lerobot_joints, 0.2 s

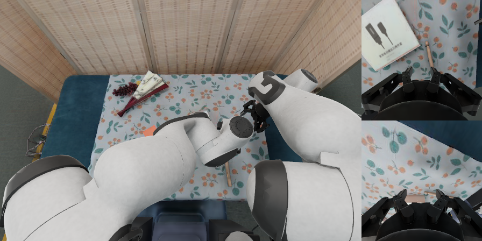R joints 22 25 -36 -118 37 121 -12, 534 -309 112, -12 32 -94, -94 -34 0, 83. L joints -24 23 -23 -122 15 144 -92, 393 -177 103, 2 -2 -100, -18 -98 2, 54. Camera 207 -11 879, 40 2 -92, 3 -100 -1
{"right_j1.pos": 22.5, "right_j2.pos": 25.4, "right_j3.pos": -36.3, "right_j4.pos": -118.1, "right_j5.pos": 37.4, "right_j6.pos": 121.0, "right_j7.pos": -12.4, "right_grip.pos": 98, "left_j1.pos": -23.9, "left_j2.pos": 22.8, "left_j3.pos": -23.2, "left_j4.pos": -122.3, "left_j5.pos": 15.0, "left_j6.pos": 144.2, "left_j7.pos": -92.2, "left_grip.pos": 63}

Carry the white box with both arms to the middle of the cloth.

{"right_j1.pos": 26.6, "right_j2.pos": 26.2, "right_j3.pos": -33.4, "right_j4.pos": -117.6, "right_j5.pos": 39.5, "right_j6.pos": 123.6, "right_j7.pos": -7.1, "right_grip.pos": 98, "left_j1.pos": -11.3, "left_j2.pos": 17.9, "left_j3.pos": -27.6, "left_j4.pos": -131.9, "left_j5.pos": 11.1, "left_j6.pos": 151.9, "left_j7.pos": -64.9, "left_grip.pos": 73}
